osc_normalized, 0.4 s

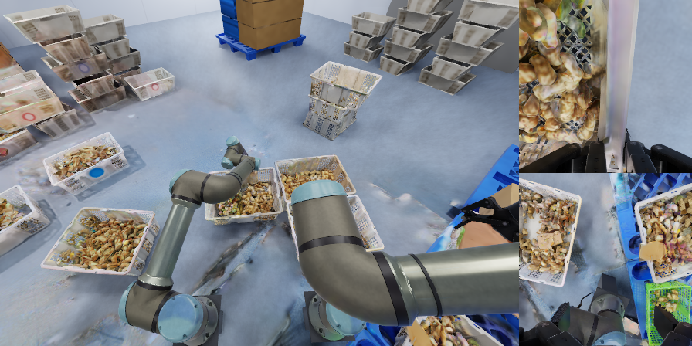R 111 -527 745, -6 19 -98, -94 -34 -1, 88. L 846 39 165, 1 -36 -93, 100 7 -1, 17. Camera -41 8 1238, 63 -1 -78, -3 -100 -1

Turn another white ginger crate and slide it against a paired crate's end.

[0.000, 0.000, 0.000, 0.000, 0.000, 0.000, -1.00, 0.004, 0.006, -0.047, 0.010, 0.020, 0.003, 1.00]
